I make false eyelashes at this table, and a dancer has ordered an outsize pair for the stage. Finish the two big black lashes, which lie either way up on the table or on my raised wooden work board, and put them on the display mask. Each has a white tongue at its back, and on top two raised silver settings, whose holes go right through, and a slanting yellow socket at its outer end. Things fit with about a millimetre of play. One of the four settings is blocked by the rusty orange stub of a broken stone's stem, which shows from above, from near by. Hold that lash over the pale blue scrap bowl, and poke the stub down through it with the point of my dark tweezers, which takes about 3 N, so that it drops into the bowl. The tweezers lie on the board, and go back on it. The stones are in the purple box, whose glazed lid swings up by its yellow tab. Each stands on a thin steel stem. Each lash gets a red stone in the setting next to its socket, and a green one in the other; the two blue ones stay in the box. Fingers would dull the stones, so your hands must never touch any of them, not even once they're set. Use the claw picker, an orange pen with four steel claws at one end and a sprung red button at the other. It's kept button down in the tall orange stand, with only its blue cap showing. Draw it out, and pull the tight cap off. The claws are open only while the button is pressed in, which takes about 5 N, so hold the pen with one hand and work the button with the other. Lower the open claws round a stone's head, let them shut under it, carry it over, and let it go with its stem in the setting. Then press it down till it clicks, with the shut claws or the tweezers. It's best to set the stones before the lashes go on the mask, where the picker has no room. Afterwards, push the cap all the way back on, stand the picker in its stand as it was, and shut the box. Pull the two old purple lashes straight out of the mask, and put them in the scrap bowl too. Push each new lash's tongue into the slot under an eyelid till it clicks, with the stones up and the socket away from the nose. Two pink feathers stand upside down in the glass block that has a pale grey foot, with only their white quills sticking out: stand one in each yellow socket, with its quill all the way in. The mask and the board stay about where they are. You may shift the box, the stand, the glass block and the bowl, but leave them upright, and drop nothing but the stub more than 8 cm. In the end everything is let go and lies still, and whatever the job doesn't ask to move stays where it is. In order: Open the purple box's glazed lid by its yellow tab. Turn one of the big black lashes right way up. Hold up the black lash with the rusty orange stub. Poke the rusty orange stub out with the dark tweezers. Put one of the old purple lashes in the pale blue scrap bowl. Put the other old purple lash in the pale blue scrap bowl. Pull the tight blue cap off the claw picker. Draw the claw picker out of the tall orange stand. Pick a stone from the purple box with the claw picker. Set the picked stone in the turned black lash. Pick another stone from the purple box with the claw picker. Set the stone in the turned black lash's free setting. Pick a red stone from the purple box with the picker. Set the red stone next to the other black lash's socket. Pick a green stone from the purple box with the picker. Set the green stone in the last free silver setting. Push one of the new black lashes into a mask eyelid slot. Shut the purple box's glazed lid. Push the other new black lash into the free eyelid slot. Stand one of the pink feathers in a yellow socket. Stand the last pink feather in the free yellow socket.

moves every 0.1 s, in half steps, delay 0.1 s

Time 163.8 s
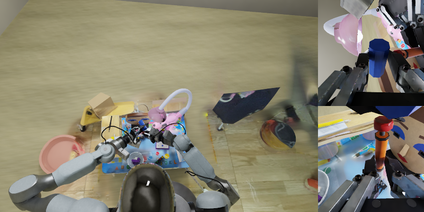C562 R463790359415540536537495593014e581771260 L469771359563542566472591469028e354711260

R476510510 L475510514500494500490
R480512509e494498519 L480512511
R485510507e499496517 L482510510498496501490
R492512502 L489512506
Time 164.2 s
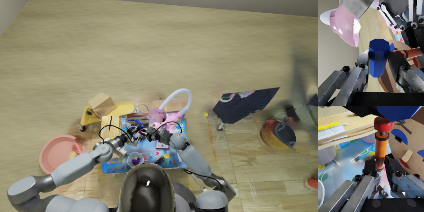C562 R458791361415540536537496593014e578771264 L464772362560542568473591468028e354710259

R498514501 L494514502
R499516498 L498516501
R499516498 L500516500
R499516498 L502516499
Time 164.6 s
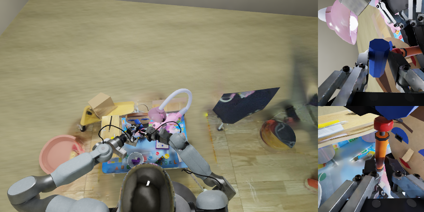C562 R458793362415540536537495593014e578771265 L463774362560542568474591467028e354711259

R497516499 L500516500
R497512497 L500514500
R497508497e508496504 L500508500
R497504497e508494506 L502506499
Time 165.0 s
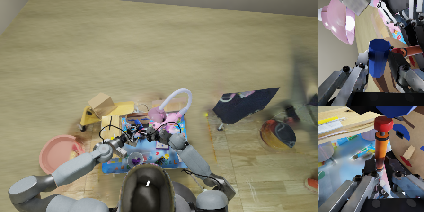C562 R458795362415540536537496593014e578771264 L463775362560542568474591467028e354711259

R499504498 L502504499
L502504499
L502504499
L502504499
L502504499
L500504500
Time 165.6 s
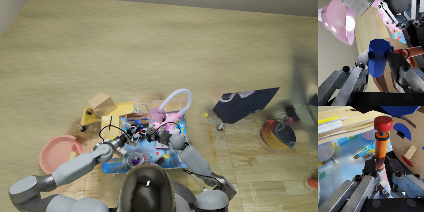C562 R458795361415540535537496593014e579771265 L463775362560542568474591467028e354711260

L498504501
hold
hold
hold
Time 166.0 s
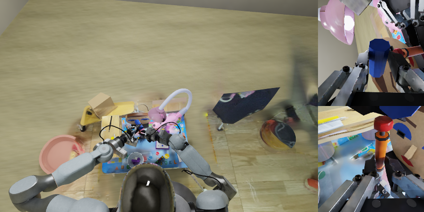C562 R458795361415540535537496593014e579771265 L463776362559542568474591467028e354712260

hold
R501504502 L502504499
R501508502 L502508499
R500506500 L500508500
R499506498 L498506501
R499506498 L500506500
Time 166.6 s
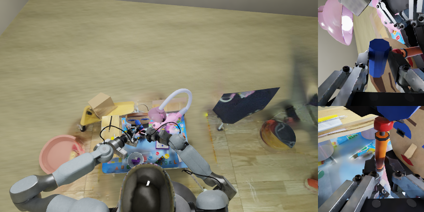C562 R458796362415540536537495593014e579771265 L463777362559542568474591467028e354712260

R499508498 L502508499
R499508498 L500508500
R499506498e508496506 L500504500
Re508496506
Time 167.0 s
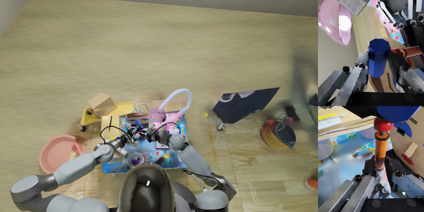C562 R458797362415540536537496593014e579771265 L463778362559542568474591467028e355713260

hold
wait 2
L500504500
R499500503 L500508500
R499498503 L498510501
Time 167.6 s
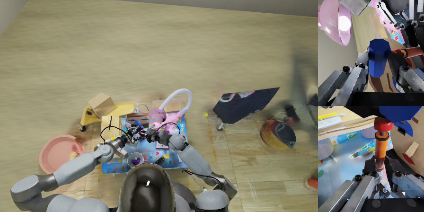C562 R458798362415540535537496593014e580770266 L463779362560542568474591467028e355713260

L498508501
R498496501 L498510501
R496496501 L498510501
R496496501 L497512499
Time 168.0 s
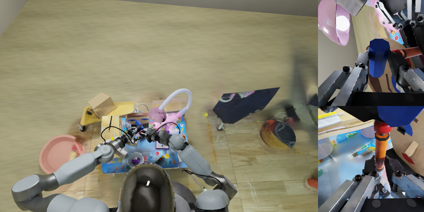C562 R458798362416540535537496593014e580770266 L463780363560542568474591467028e355713261

R496494501e509494508 L497514499
R498492501e509494508 L497512497
R498492501 L497510497
R498492501 L497508497
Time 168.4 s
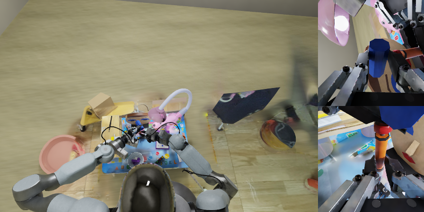C562 R458798362416541535537496593014e581769267 L464780363560541569474591468028e355714261

R498492501 L495508497
R498492501 L495508497
R498492501 L497508497
R496492501 L497508497
R498492501 L495508497
R498494501 L495508497
R499494503 L495508497
R499496503 L495508497
R499496503 L495508497
R499496503 L497508497
R499496503 L497508497
R499496503 L497506499
R499496503 L497506499
R499496503 L497504499
R501496502 L497504499
L497504499
L497504499
L497504499
L497504499
L497504499
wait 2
L500504500
R503498501 L502504499
R503494501 L502502499
R503492501 L502500499
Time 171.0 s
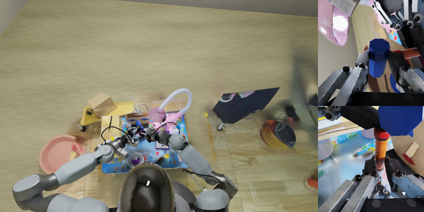C562 R457797362415540535537496593014e581769267 L463781363560542568474591467028e355714261

R501490502 L500496500
R501486502 L500494500
R501484502 L500490500
R499484503e512490511 L500490500
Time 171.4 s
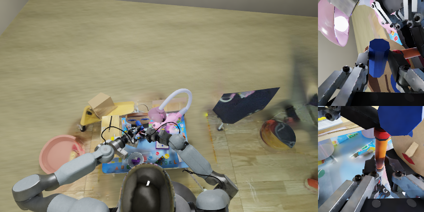C562 R458797361416541535537496593014e581769267 L464780362560542568474591467028e355714261

R499486503e513490513 L498490501
R499488503 L498492501
R499492503 L498484501
R499496503 L498476501
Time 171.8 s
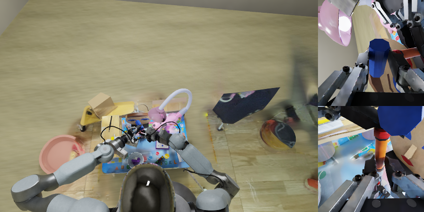C562 R458795361415540535537496593014e582768268 L464778362560542568474591467028e355713260

L501470502
L505468503
R502504499 L507470502
R501514496e512492504 L509480501
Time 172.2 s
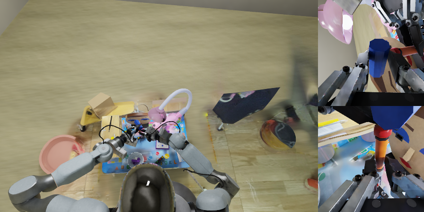C562 R458794362415539536537495593014e583768269 L462776362559544568473590465028e354711259

R503518495e512492504 L509490503
R503520495 L509492503
R500518494 L509494503
R500518494 L508494504
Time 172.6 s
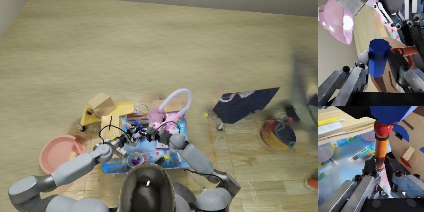C562 R458795362415539536537495593014e584767269 L463776362559544568473590466028e354711259

R500518494 L508494504
R502520493 L509496503
R502520493 L509496503
R500520494e508494504 L508496504
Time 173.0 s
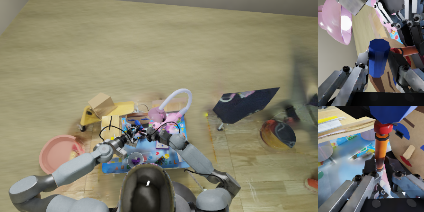C562 R458796362415539536537495593014e584767269 L463777362559544568473590466028e354712260

R500516494e508494506 L508492504
R500516494 L508492504
R500514494 L508488504
R500512494 L508488504
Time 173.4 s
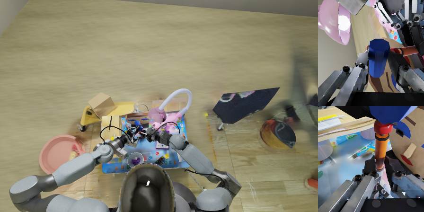C562 R458797362415539536537495593014e585766270 L463778361559544568473590466028e354712260

R500512494 L508488504
R500512494 L508488504
R501510496 L508486504
R501508496 L508486504
R501508496 L508488504
R501508496 L508488504
R501508496 L508488504
R501508496 L508488504
R501508496 L508488504
R501506496 L505490503
R501506497 L505492503
R501506497 L505492503
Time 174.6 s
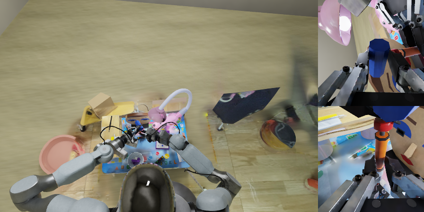C562 R458797362415539536537495593014e585766270 L463778362559543568473590466028e354712260

R501506497 L503494501
R501506497 L501496502
R501506497 L501496502
R501506497 L501496502
R501506497 L501496502
R501506497 L501496502
R501506497
R501506497
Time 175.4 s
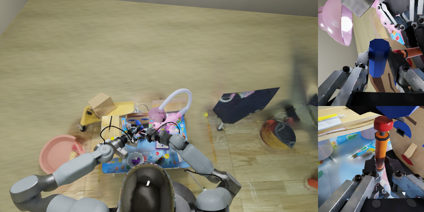C562 R458797362415539536537495593014e585766270 L464777362559543568473590467028e354712260

R501506497
R501506497
R501490497 L500484500
R501476497 L500470500
R500458500 L500458500
R497442505 L499456498
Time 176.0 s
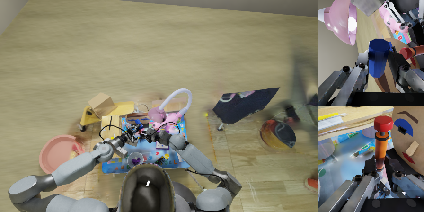C562 R458796361416541535537496593014e585766270 L464773362559542568474591467028e354711260

R506452500 L509472489502502499490
R516474491 L519492481500504500490
R533488479e542478482 L532506469498508501490
R541486472e553472474 L543508463498510501490
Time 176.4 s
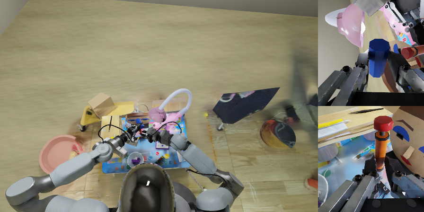C562 R461791359416541535537496593014e589764269 L466768360561542567473591468028e354710259

R553488470 L558508458498512501490
R557486469 L565508460498512501490
R561484474 L569508460500514500490
R537486484 L542508474500508500490
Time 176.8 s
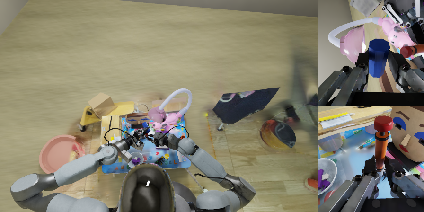C562 R472791352416541535537496593014e599758262 L478768353566542562470591471028e355712263

R542486493 L544508481497508499490
R553484493 L556508486498510501490
R563490498 L561508486498512501490
R543490496 L542508493498508501490
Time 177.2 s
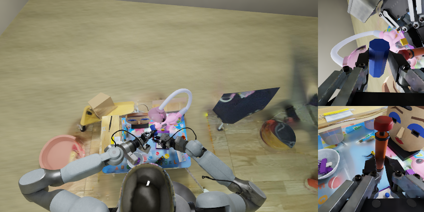C562 R482791349416541535537496593014e607752257 L489769349571542557468591473028e358716269

R534490501 L534510500500506500490
R528490503 L530512501500506500490
R528492508 L523512501
R523494507 L520510502499504503490
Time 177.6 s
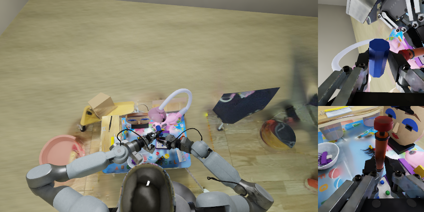C562 R489791348416541535537496593014e611747254 L496770349574541553468591475028e362719275

R515492508 L513508502
R511492507 L509508503
R511492507 L509510501
R511494507 L509512501498502501490
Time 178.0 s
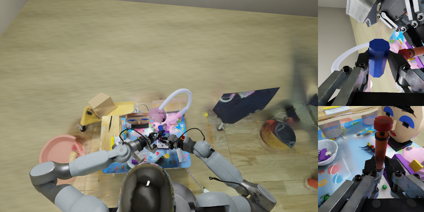C562 R493792348416541535537496593014e613745253 L499770349575542552467591475028e364720278

R509494508 L506512500
R509492508 L504512501
R509492508 L506512500
R506492506 L504512501
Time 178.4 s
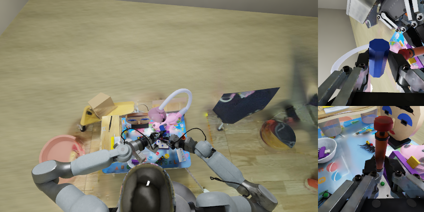C562 R495793349416541535537496593014e613744252 L501771349575542551466591475028e365721279

R502492506 L500510500
R500490506 L498508501
R497488505 L498508501
R497488505 L497508499
R497488505 L497506499
R497488505 L497506499
R497488505 L497506499
R497488505 L497506499
R497490505 L497506499
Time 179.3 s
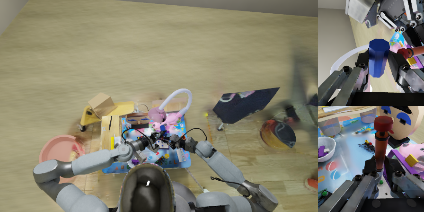C562 R495793349416541535537496593014e614744252 L502771349575542551466591475028e365722280

R499494503 L497506499
R499496503 L498504501
R499496503
R499496503
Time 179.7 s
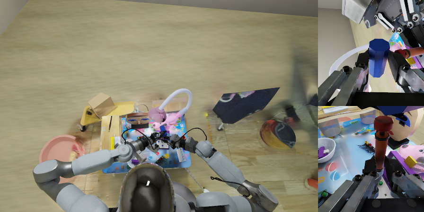C562 R495792349416540535537496593014e614744252 L502772349575542551466591475028e365722280

R499496503
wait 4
R501502502 L501508502
R501504504 L499516504
R502506506 L502522506
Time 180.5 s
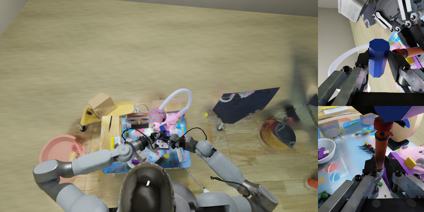C562 R495792350415540535537496593014e613744252 L501773350575542551466591475028e365722280

R502506508 L504524505
R502504508 L502528506
R501504508 L501530504
R499500504 L501522502
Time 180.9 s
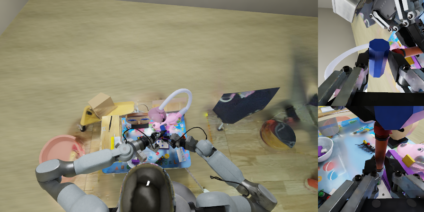C562 R496794351416540535537496593014e613744253 L502776351575541551467591475028e366724280

R499496503 L497514499
R498502501 L497516499
R498510501 L499522498
R498516501 L499528496
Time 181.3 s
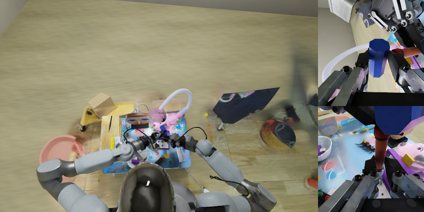C562 R496795351416540535537496593014e613745253 L502778352575541551467591476028e367724281

R498516501 L499528496
R498510501 L499522496
L499514496
L499502496
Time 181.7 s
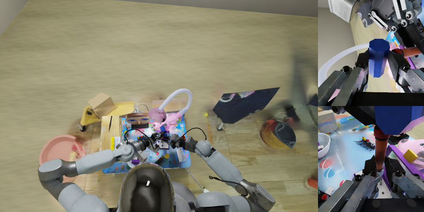C562 R496797351416540535537496593014e612746253 L502781352575541552467591475028e367725281

L499494496
L501488496
R502500499 L501482497
L501486497
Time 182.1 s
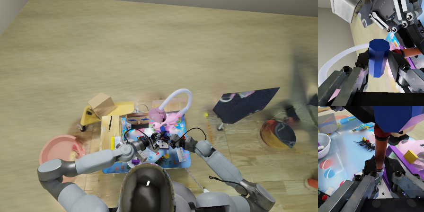C562 R496797351415540535537496593014e612746253 L502780351575542551466591475028e367725281

L499488498
L500488500
L500486500
L501486502
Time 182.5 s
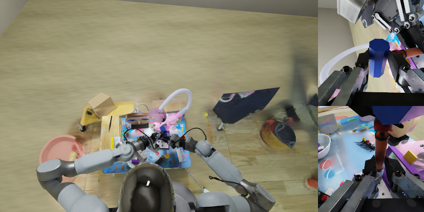C562 R496797351415540535537496593014e612746253 L502778351575543551466590474028e367724281

L501490502
L501492502
R500498500 L502494499
R500494500 L502492499
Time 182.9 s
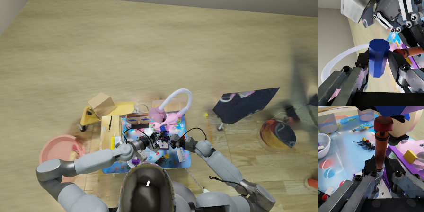C562 R496797351415540535537496593014e612746253 L502777351575543551466590474028e367724281

R500492500 L500494500
R500496500 L500496500
hold
hold
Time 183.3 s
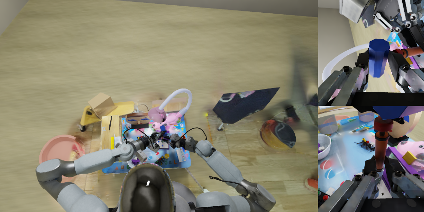C562 R496796351415540535537496593014e612745253 L502777351575543551466591474028e367723281

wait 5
R500492500 L501492502
R500486500 L501484502
R500472500 L501472502
R500464500 L500466500
R485468494 L487470494
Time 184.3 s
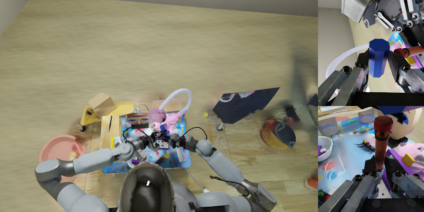C562 R496793351416540535537496593014e613745253 L502773351575543551466590474028e366722280

R473478488 L475480487502498499490
R453484480 L458490482500494500490
R440488478 L449490479500492500490
R427490484 L437496487500488500490
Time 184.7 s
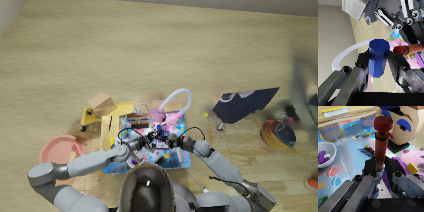C562 R491789349416541536538495593014e612746254 L495769349573542554467591474028e362718275

R425492495 L433498495500486500490
R428492498 L434502498498488501490
R436494517 L442502517497488499490
R440498534 L447502536499486498490
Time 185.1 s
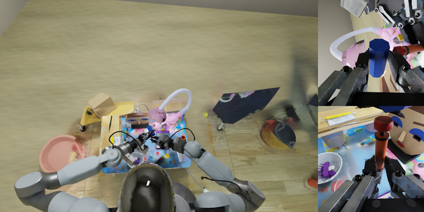C562 R477788349416540536537496593014e604754258 L482768349568542560469591471028e356714265

R447502543 L447506543500486500490
R457508543 L454512547501488502490
R469510542 L466514545500490500490
R482512535 L477512539500492500490
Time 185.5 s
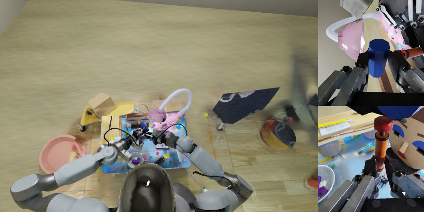C562 R467789357415540536537495593014e595760266 L473769357562542566472591469028e355712262

R486514528 L485514530
R489514523 L489516525500496500490
R489512518e497494522 L490514522
R494508513e502492518 L496512514
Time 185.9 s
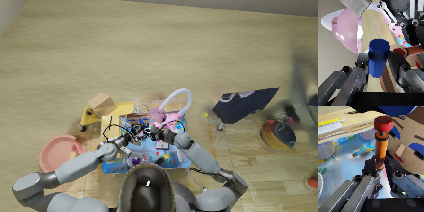C562 R464791362415540536537496593014e591762270 L470771363560542568473591468028e356713263

R498510507 L498512507
R501512502 L503512501
R499508498 L502510499
R497508499 L501512497
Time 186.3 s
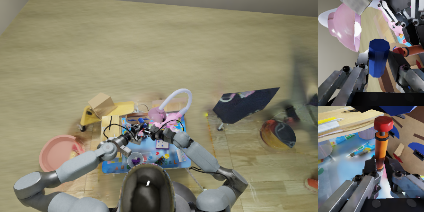C562 R464793363416540536537495593014e591761272 L469773364559542569473591468028e356714264

R497510499 L501514497
R497510499 L501514497
R497510497 L504512499
R497510497e506494504 L504514499
